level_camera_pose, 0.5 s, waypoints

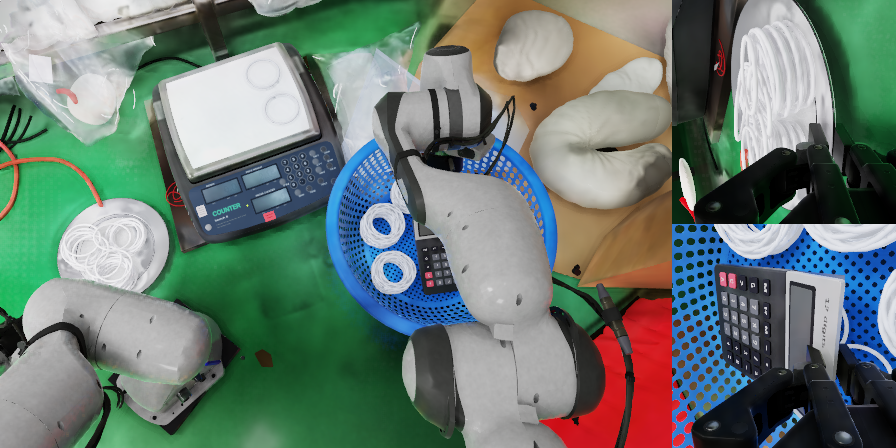R 217 946 333, 11 85 -51, -13 52 85, 17. L -540 1001 172, 49 51 71, -29 86 -42, 13. Camera 1033, 0 95 31, 100 0 0
R554737333511585449487552585017 L365750293549551571471586458013

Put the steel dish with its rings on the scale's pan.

R555737335513587452486550585031 L365750294548549573473587460000
